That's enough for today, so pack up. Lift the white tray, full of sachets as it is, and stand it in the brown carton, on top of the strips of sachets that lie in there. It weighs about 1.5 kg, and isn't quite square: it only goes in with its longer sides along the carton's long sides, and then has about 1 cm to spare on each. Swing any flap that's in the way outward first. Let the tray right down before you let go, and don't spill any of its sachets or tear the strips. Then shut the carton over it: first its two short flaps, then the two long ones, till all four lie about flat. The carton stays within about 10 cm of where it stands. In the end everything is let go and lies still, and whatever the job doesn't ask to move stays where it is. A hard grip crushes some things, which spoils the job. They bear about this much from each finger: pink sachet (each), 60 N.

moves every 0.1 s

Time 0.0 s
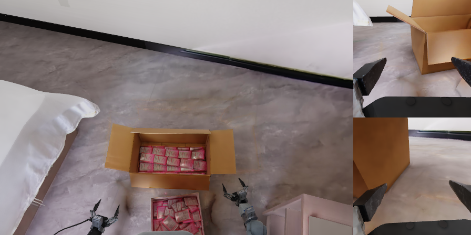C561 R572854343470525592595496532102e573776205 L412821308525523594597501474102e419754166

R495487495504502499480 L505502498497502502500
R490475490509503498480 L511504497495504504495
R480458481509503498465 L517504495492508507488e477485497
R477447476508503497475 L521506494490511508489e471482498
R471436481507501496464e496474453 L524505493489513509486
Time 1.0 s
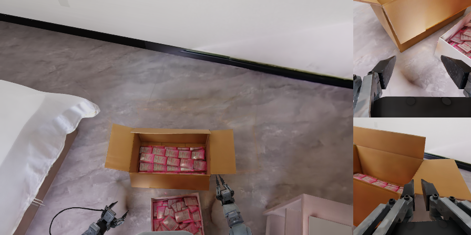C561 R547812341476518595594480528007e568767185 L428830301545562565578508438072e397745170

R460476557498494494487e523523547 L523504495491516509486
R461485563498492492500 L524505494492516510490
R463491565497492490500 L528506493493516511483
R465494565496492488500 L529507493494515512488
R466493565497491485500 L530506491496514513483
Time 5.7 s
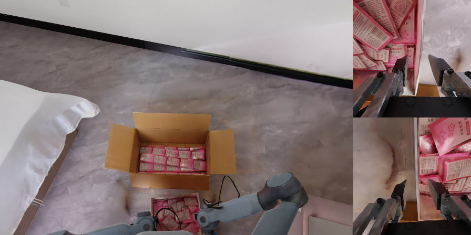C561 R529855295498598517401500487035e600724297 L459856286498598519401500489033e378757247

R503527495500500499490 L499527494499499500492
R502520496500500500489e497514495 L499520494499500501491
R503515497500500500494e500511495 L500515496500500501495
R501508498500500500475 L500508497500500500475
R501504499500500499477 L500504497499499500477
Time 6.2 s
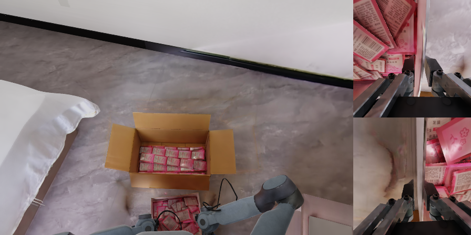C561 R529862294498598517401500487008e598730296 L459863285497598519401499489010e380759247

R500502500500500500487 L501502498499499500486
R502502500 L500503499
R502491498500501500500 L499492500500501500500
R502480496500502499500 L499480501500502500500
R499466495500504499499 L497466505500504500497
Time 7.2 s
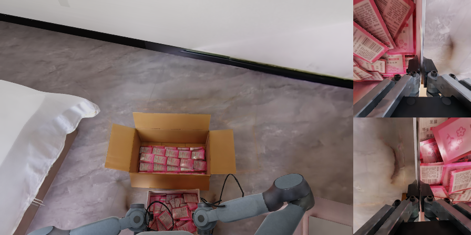C561 R525833293500599516400501497003e605719295 L455834290500599516400500501005e371746251

R490443515502504500499 L489442526503503501497
R491443516502503500499 L490442525503502500497e489470518
R492443518 L492442526e490469521
R493444521 L492442526503501501497
R496450531 L495449535503501501497
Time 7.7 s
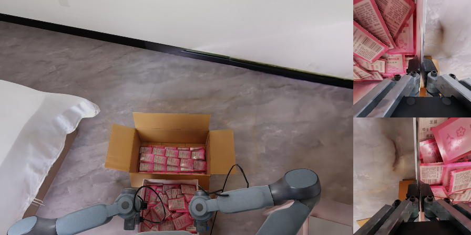C561 R521807299501599515400501501003e606707296 L451807299501599515400500504005e366732260

R497455541e500461503 L496454545503501501497e499458533
R499471553e497465504 L498470557503500501497e505470531
R501484563503501500499 L499483565504499501497
R503494563 L501494565
R503497562 L501497564
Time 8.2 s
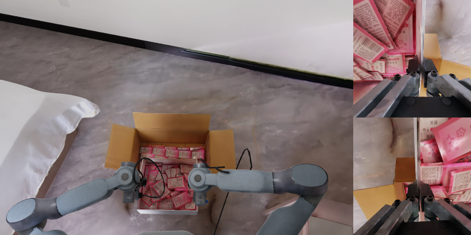C561 R520798324501599516400501501003e605696298 L450798325500599517400499505005e369722274

R503498564 L501498565e517489528
R503498564 L501498565e518485529
R503498563e485494513 L500497565
R504498563e483495514 L501497564
R504498563 L501497563
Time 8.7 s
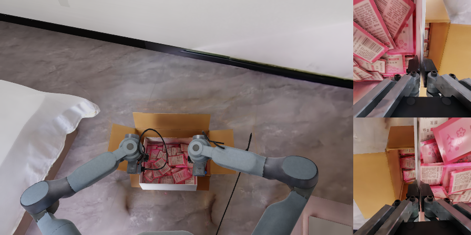C561 R521798353501599516400500501003e598695304 L451799354500598517400499505005e379719288

R504497562 L501497564e526486528
R503497555 L500496557e524482526
R502497549 L498496550
R501498535 L498497536
R501497524 L498497525
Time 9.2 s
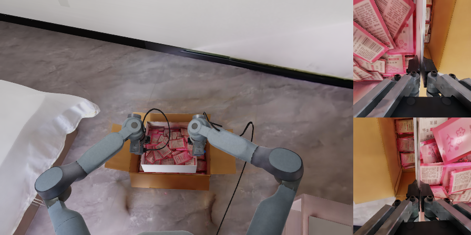C561 R521799375501599516400500502003e589695309 L451799375501598518400500505005e389715298

R501497512 L498496514e506485507
R500497507 L498496508e502485505
R499497504 L497495506
R500497504 L498496505
R501497503 L498496505
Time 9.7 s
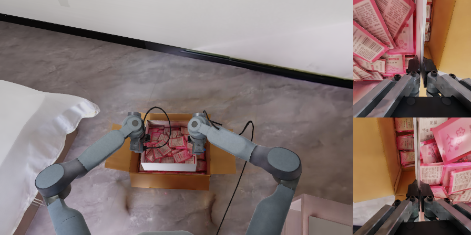C561 R521799376500599516400500502003e588696310 L451799377501598518400500504005e390712300

R500497503 L498496505
R500497503 L498496505
R500497503 L498496505
R500497503 L498496505
R501497503 L499496504
R501497502 L499497503
R501498502 L499499502
R501498502 L499499502
R501498501 L499499502
R501498501 L499499501
R501498501 L499499501
R501498502 L499499501
R501498502
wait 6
R500510501 L499510501
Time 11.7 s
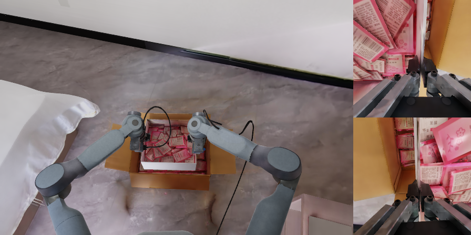C561 R521798377500598517400500502003e588696310 L451799378500598519400499504005e390712300

R500520502 L499520502
R500535499 L499535500
R501544497 L500544498e507506503
R501550495 L500550496e509506504
R500552495 L498550497
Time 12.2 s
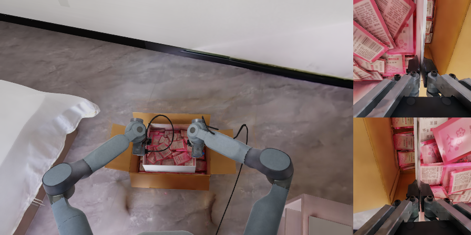C561 R521815378501598518400500502003e585705312 L451816379500598520400499504005e393716301

R500552496 L498551497
R501553495 L499553495
R501553495 L499553495
R501553495 L499553496e517513505
R501547495e488530498 L499547496e517509506
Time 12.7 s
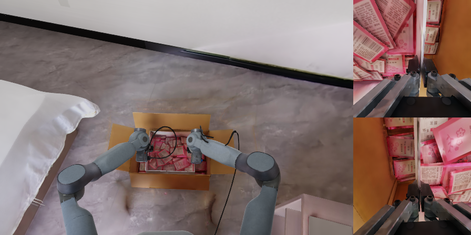C561 R521839378501598518400501501003e578717312 L451840379500598519400500504005e399725302

R500541495e489528497 L497540497
R499531497 L497530498
R500525497 L498525497
R501518498 L499518498
R502515497 L500514498e509498505
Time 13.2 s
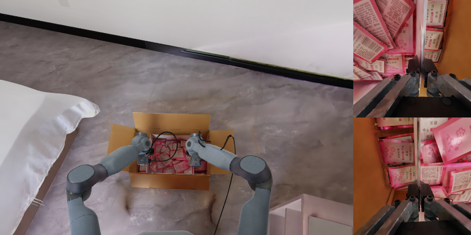C561 R520850378501598518400500502003e574725312 L450851379500598519400499504005e404729303

R502512496 L500511496e507494506
R502509495 L500508496
R502507495500500500524 L500506496499501500523
R502507495499500500525 L501505495499501499523
R501494494499500500519 L502493494498500499518
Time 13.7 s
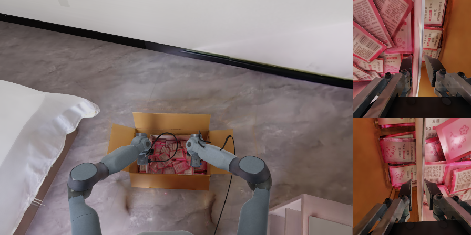C561 R521851378501598518400501502023e574725312 L449852380499598520400498504023e405726305

R500481494499500500506 L503482493498500499505e494481504
R498463495 L505465494e487472503
R497453496500499501500 L504455494
R499447491504494497491 L502450489502500497492
R501445485507490493491 L503448484505500495492
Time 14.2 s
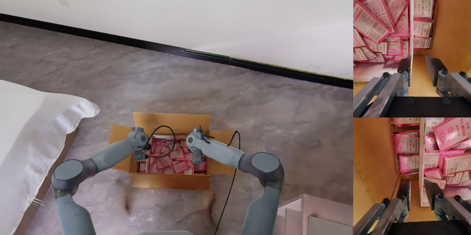C561 R523829377505597522400506498022e583714311 L447830380499597524400498503022e395714302

R507457466509485489486 L495457468507501495487
R514469453510482487491 L490465457509501494491
R519487437508481486493e533494479 L483482444509501494492
R521495434508482487500e531502478 L479494437508502494500
R521501429508483488500 L479501432507502494500
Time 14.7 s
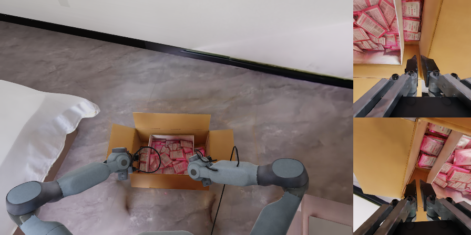C561 R535814358519586547409534475007e598706303 L434815362503589545400503502008e369706279

R523503428508483487500 L478502432507501494500
R529512437507483487493 L474506439507501494493
R537521446506484487493 L468510447507500494493e471499429
R545531463504487488500 L461519465506499495500e480500442
R546538475503489490500 L459525480505500495500
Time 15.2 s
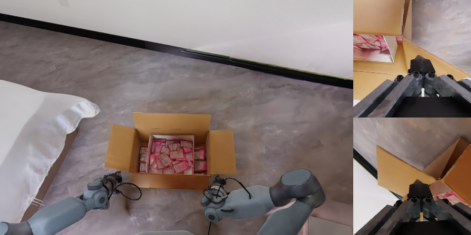C561 R552818340520570568429558461000e607708295 L417816343510579561401509504000e355705248

R546538486503491491500 L457525493505500496500
R546538486502493491500 L454527495504498497500
R533528489501495494500e509513486 L469522494
R523521489500497496500e508511487 L479518493499499499500
R510513491 L493511494
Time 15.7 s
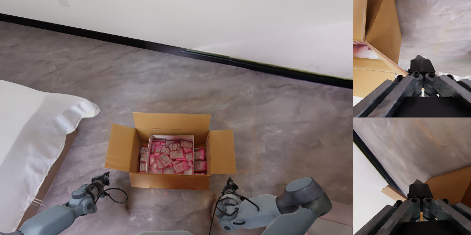C561 R568828339520563575440568459000e612712289 L402822344511573567401512504000e354704241

R503509492 L498509492
R501507492 L502507492
R501506492 L503507492
R500506492 L503507492
R500506492 L503507492
R500506492 L503507492
R500506492 L503507492
R500506492 L502504495
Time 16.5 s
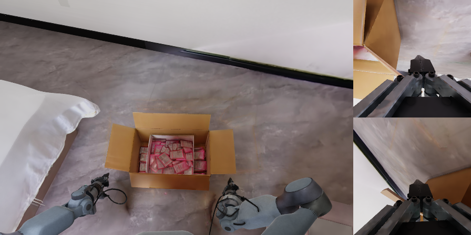C561 R569829339520563575440568458000e612713289 L401824343511574566401512503000e354704241

R500505495 L501502497
R500503497 L501502498
R500502498 L501502499
R500501498 L501501499
R500501498 L500501498
R500501499 L501501499
R500501499
R500501499 L501501499
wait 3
R502504512 L502505510
R504508524 L503508522
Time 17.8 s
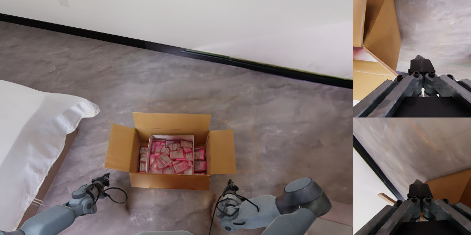C561 R569832339519565573440567457000e612712289 L402826345512575566401513503000e354704243

R503493532501501501500 L506500527
R499479530502501503500 L507490528
R489459519502504510500e519477480 L514470518
R482447508500507516500e527474466 L519455508
R470443508497510521500 L533448504498501499500
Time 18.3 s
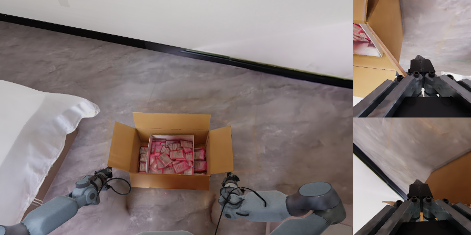C561 R565819346515570570426555461000e618704283 L407817351511577563401512502000e355705247

R463447510494511524500 L543450505494502499500
R454452517493511524500 L553457511492503500500
R451457522491512523500 L558465515491503500500e512510539
R444469529490511521500 L560480520489504500500e521515553
R443480534489511520500e481503531 L559494522488503500500
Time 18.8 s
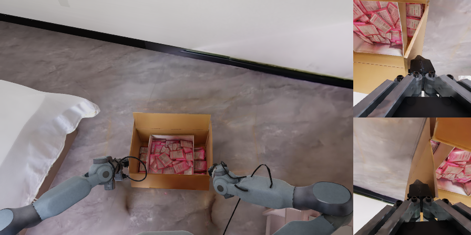C561 R541802351497586550405512473000e618697283 L433803356513588546401513503000e361707263

R446500534486513517500e473512540 L552511521487502501500
R449515532483514515500 L548520520486502501500
R454532523484513511500 L538534513487502502500
R461541518486513507500 L532541509490501502500
R474546508490510504500 L519544501493500501500
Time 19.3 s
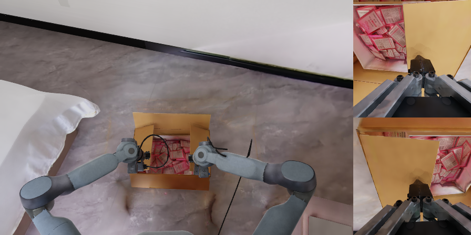C561 R517815360487596526401488495000e601705301 L456817362515596526401514505000e378714289

R484543506494507502500e477533514 L510541499496500501500
R494534502497505500500e487527506 L503531500
R495525501 L503522500
R498499501 L498499500
R499479501 L493481500
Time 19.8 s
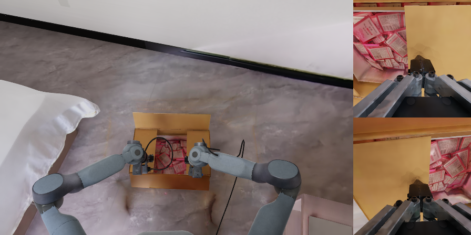C561 R514825360488597522401487502000e594713305 L457826361514596522401513504000e381718290

R500462517503500501500 L477472493500500494500
R501455531505500501500 L465473486501500488500
R505457546507501499500 L449485476500498484500
R506463555509502499500 L451493469499499481500
R507466559509502499500e493498506 L446503467499499480500
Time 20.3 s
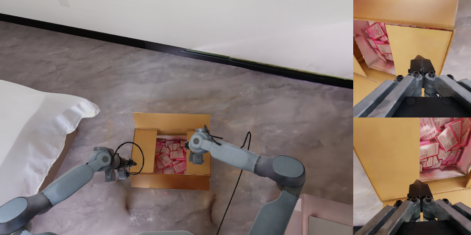C561 R514807378488594532401487501000e594706306 L438818351539589524408539505000e363712268

R507466558509502499500e492500506 L447507468499499479500
R506466558509502500500 L456528474498498478500
R506468556509501500500 L465547480498498478500
R508467559509502500500 L479561485497498482500
R508469559508502499500 L488565493497498486500
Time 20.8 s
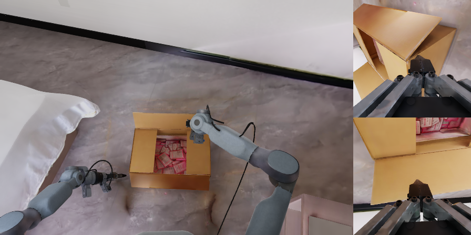C561 R516792406489588546401487501000e588704310 L426834341571567524431572504000e361718259

R507479556505501499500 L496560497498499487500
R506488554503501500500 L494556496499499489500
R507495540 L490542497499498493500
R508497526 L491529498499499497500
R505499512 L493514501
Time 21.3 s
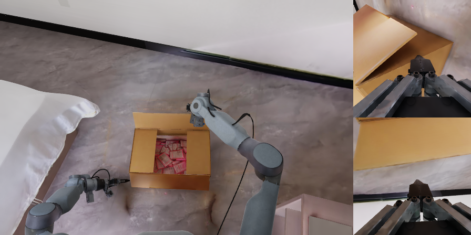C561 R517787426489586549401486502000e577703315 L426853339581554524444583503000e372737269

R502500504 L496506501
L498502500
hold
hold
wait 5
R500507504 L511502500
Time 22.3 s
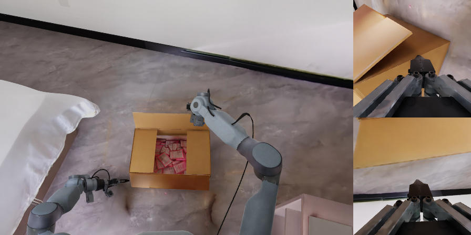C561 R517787426489586549401487502000e575704316 L426854339580555524443582503000e373738269

R499514507 L522505500
R499522510 L530503496
R499525512 L531499493
R500527512 L517488482
R501528511 L504478472
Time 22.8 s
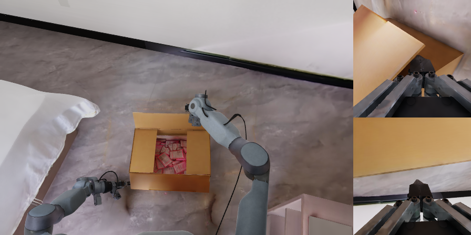C561 R515798431489586549401487501000e569708317 L435854335580555524442582503000e370735266

R501516491498501499500 L499464466
R500504471496501499500 L504453464
R495494462495499500500 L507441476502499501500
R492491460496498500500e526484492 L509435488503498505500
R492494460495498500500e522485493 L513431508505497510500
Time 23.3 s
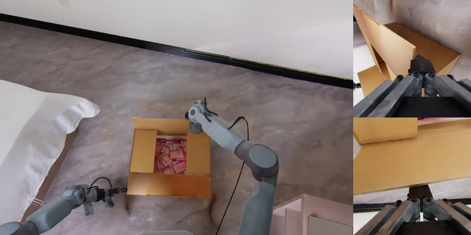C561 R516800416491590543401489503000e576707315 L432832323573563528434575501000e357715249

R494499458494498499500 L515430522507496514500e487467464
R495505460494498499500 L524436535507498515500e494483482
R495509460493498499500 L531443541507500516500
R496515462492499499500 L542458545505502518500
R496519465492499499500 L556466543503504517500
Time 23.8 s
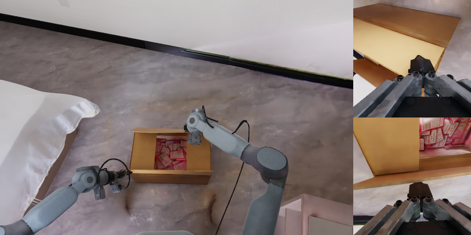C561 R514805397493595531400492502000e582706313 L440810342546582535413549501000e357710250

R497526468491499498500 L553486544500505518500
R498531470491499498500 L544502547497504519500
R498532477494500499500 L534519545495503518500
R500531483495500499500 L522530543495502517500
R500526489 L505534530495500513500
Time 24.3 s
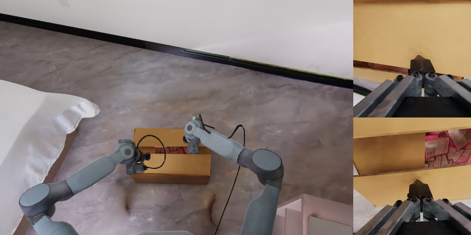C561 R514819385495598520400495501000e580711313 L458817362521595525402521505000e376721284

R500522493 L499529520497500509500
R500516495 L494523512498499506500
R500511496 L497518507498500504500
R500492499500500500514 L497498502499500502514
R500476500500501500508 L497479501500500501508
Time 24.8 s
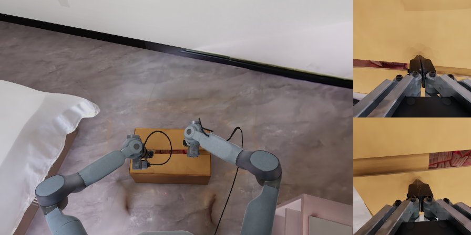C561 R515823382496598519400496502005e581713312 L457824366514597521401513504005e383723291

R508460496501500501527 L489461496500500500527e485473496
R517452491501500501521 L482451493501500500521e477468489
R524455485501500500539 L472454490501501501539
R522459483501499501528 L473461485501501500528
R516472486500499501525 L479472489501500500526
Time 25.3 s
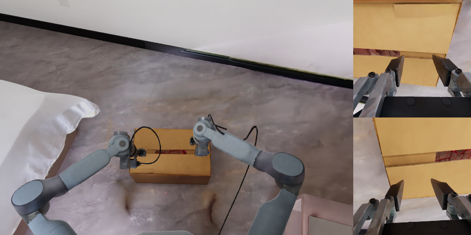C561 R525804377496598519400495502051e593703307 L446805361513597521401513503051e374712285

R511480492501500501512 L488480493501501500513
R503490496501500501507 L496489497500501500507e495488496
R501495499e501492499 L497494500e498491499
R500498501e498494502 L499498500
R500498501
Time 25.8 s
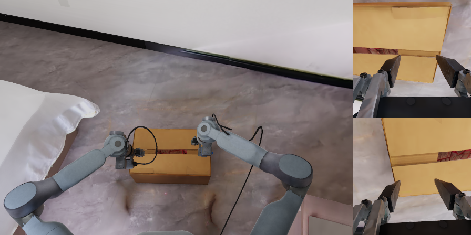C561 R527801375495598519400495502060e597699305 L444801359513597521401513504060e371708282

R499498501
R499498501
R499498501
R499498501
R499498501
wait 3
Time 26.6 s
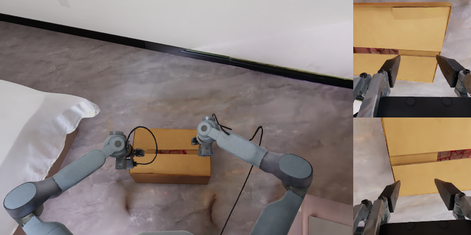C561 R527800375495598520400495502060e597699305 L444801359513597521401513504060e371708282

hold
hold
hold
hold
hold
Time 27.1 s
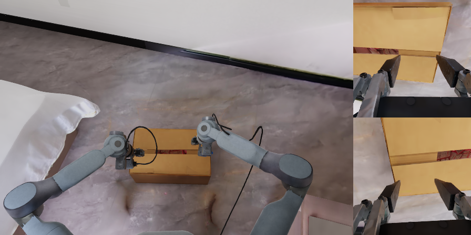C561 R527800375495598520400495502060e597699305 L444801359513597521401513504060e371708282

hold
hold
hold
hold
hold
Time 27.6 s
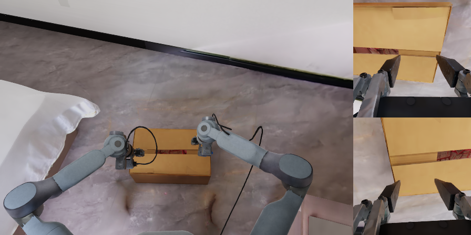C561 R527800375495598520400495502060e597699305 L444801359513597521401513504060e371708282

done
